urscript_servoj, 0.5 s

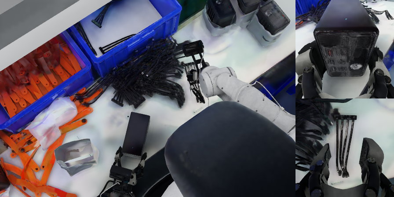R joints -86 -59 79 -115 -72 40 76, 401 -308 68, 47 -16 -87, -32 -95 0, 54. L joints 46 -51 25 -84 31 23 57, 302 54 52, 65 -76 -2, -76 -65 0, 76. Camera 132 112 1298, 23 -17 -96, -59 -81 0
servoj([-1.4928, -1.0358, 1.3719, -2.0020, -1.2618, 0.7066, 1.3340]) # right
rq_move(141) # right
servoj([0.7997, -0.8912, 0.4353, -1.4674, 0.5397, 0.3942, 0.9945]) # left
rq_move(93) # left

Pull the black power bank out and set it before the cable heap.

servoj([-1.4937, -1.0392, 1.3744, -2.0020, -1.2655, 0.7031, 1.3354]) # right
servoj([0.8031, -0.8913, 0.4369, -1.4689, 0.5390, 0.3964, 0.9944]) # left
rq_move(164) # left
